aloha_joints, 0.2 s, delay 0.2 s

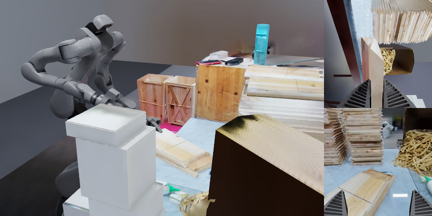R joints -127 3 7 -163 6 -17 6, 340 -250 193, 93 2 -36, 1 -100 -2, 119. L joints 87 6 5 -97 -73 28 -36, 368 -19 34, 77 -64 1, -1 1 100, 22. Camera 980 -1668 833, -32 88 -34, 94 34 0
[1.525, 0.104, 0.092, -1.698, -1.283, 0.483, -0.622, 0.19, -2.221, 0.046, 0.129, -2.837, 0.099, -0.293, 0.101, 0.99]

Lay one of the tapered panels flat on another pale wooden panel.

[1.519, 0.105, 0.092, -1.685, -1.278, 0.482, -0.623, 0.00, -2.221, 0.046, 0.129, -2.837, 0.099, -0.293, 0.101, 0.99]
